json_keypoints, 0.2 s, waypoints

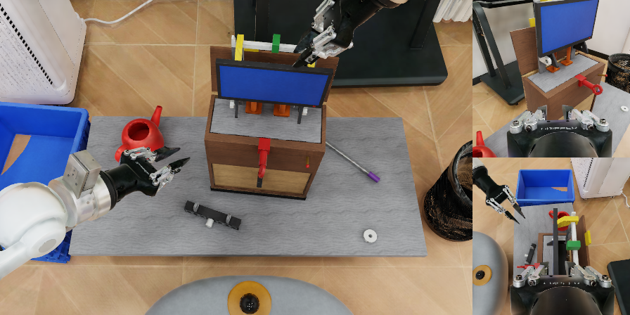R 530 -74 677, 5 49 -87, 99 -11 0, 27. L 432 131 509, 59 -60 -53, -71 -70 0, 27. Camera 84 27 1233, 43 0 -90, 0 -100 0
{"right": {"points": [523.2, -132.7, 781.8, 506.0, -71.1, 677.5, 553.0, -76.3, 677.4]}, "left": {"points": [360.5, 203.9, 572.8, 414.9, 114.8, 509.2, 448.6, 147.9, 509.2]}}

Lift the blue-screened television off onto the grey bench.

{"right": {"points": [524.4, -129.6, 775.5, 507.1, -67.8, 671.3, 555.3, -73.3, 671.3]}, "left": {"points": [360.4, 203.8, 573.2, 414.3, 114.1, 509.6, 448.9, 148.0, 509.7]}}
